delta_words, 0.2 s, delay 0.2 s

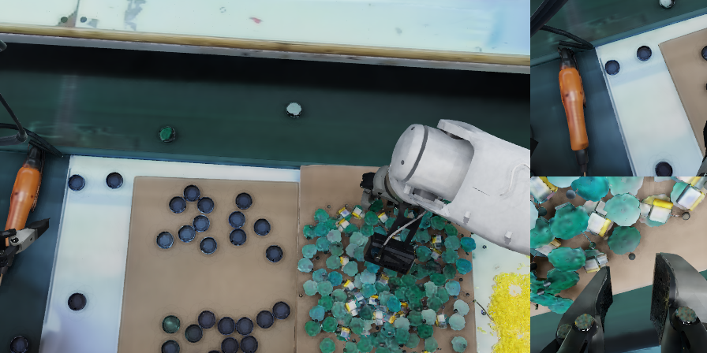R 189 880 194, -9 100 3, -95 -10 31, 27. L -352 718 151, 27 60 76, 94 3 -35, 120. Camera 928, 0 97 25, 100 0 0

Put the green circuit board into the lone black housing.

R right 1 down 13 near 3 tipnear 2 ccw 8 tipright 7 close 1
